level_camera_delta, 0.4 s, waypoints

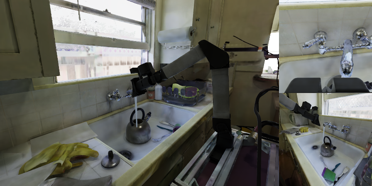R -38 233 810, -59 41 70, 76 -1 65, 0. Camera 408, 0 25 97, 100 0 0

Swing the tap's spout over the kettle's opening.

R494495508501501501500
